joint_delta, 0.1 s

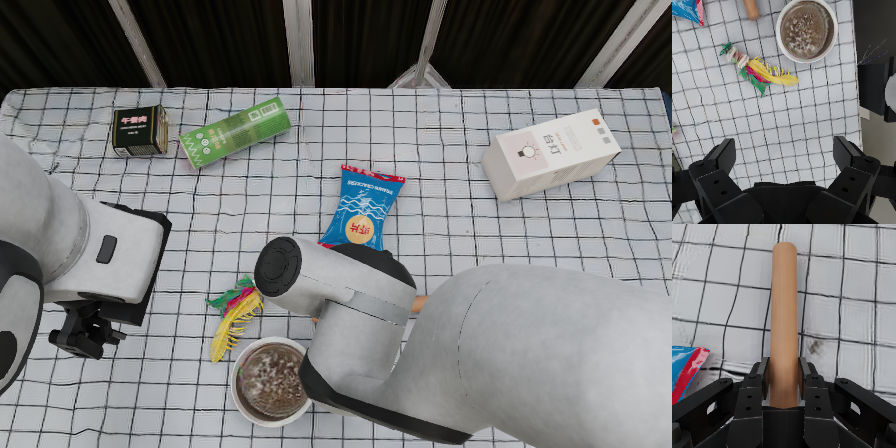R joints 6 26 27 -132 -52 133 107, 417 -43 26, 10 -41 -91, -97 -24 0, 25. L joints -1 -41 0 -153 0 112 46, 333 247 315, 0 0 -100, -100 3 0, 85. Camera 241 11 849, 36 4 -93, 13 -99 1

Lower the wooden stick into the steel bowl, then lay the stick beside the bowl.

R497489505495510497493475
